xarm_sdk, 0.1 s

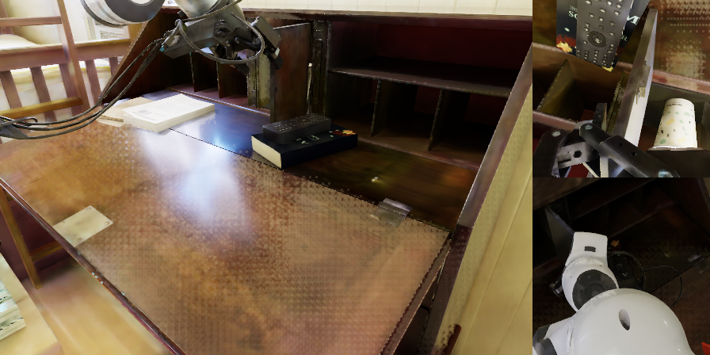R 597 -169 138, 63 -18 -76, -4 96 -27, 84. Camera 62 -665 281, 65 60 -47, 67 -74 -1
arm.set_servo_cartesian([597.1, -169.4, 138.3, -160.5, 36.8, -165.5])
arm.set_gripper_position(850)

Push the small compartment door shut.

arm.set_servo_cartesian([602.7, -129.6, 130.9, -160.7, 35.3, -160.9])
arm.set_gripper_position(847)
